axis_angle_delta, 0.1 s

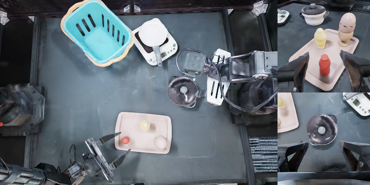R 38 -205 185, 9 23 -97, 95 -32 1, 64. L -141 56 77, 49 -84 -22, -87 -50 1, 61. Camera -94 4 739, 20 -2 -98, -4 -100 1

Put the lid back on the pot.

right position: -0.2 0.6 0.7; rotation: 0.93 0.00 0.36 1.2; gripper: 6.5
left position: 0.0 0.0 0.0; rotation: 0.43 -0.90 -0.01 0.1; gripper: 6.2
